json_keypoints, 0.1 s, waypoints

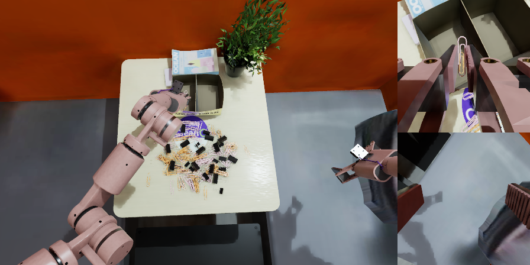R 394 -438 127, 30 2 -95, 60 -78 17, 81. L 630 45 112, 50 -25 -83, -44 -90 1, 9. Camera 207 23 943, 33 -3 -94, -3 -100 2
{"right": {"points": [358.2, -441.1, 241.9, 363.8, -398.9, 118.7, 424.8, -478.0, 136.2]}, "left": {"points": [569.6, 75.0, 211.7, 623.3, 31.7, 112.3, 636.1, 57.9, 112.2]}}

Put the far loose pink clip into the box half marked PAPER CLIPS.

{"right": {"points": [358.1, -441.2, 241.7, 363.7, -399.0, 118.6, 424.7, -478.1, 136.0]}, "left": {"points": [574.7, 74.4, 196.8, 628.6, 32.2, 97.3, 640.8, 57.1, 97.2]}}
